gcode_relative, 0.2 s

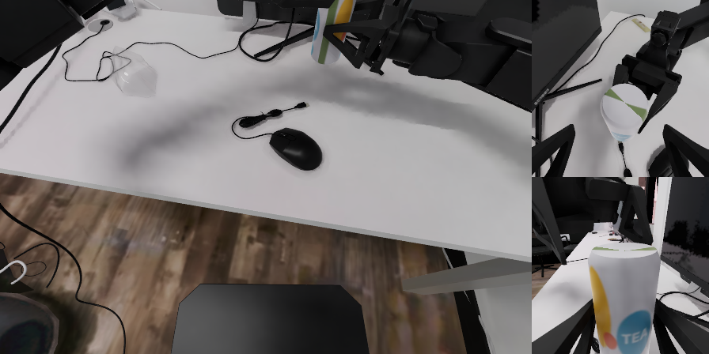R 625 -85 181, 33 94 4, 94 -33 0, 53. L 625 -45 235, 16 -83 -54, -98 -19 0, 88. Base. Camera 219 25 388, 50 -1 -87, 1 -100 1

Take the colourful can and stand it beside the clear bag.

T1 G91 G1 X0.0 Y0.0 Z0.0 A0.0 B0.0 C0.0 S42.1
T2 G91 G1 X1.0 Y-7.6 Z-3.5 A0.0 B0.0 C-0.2 S88.4
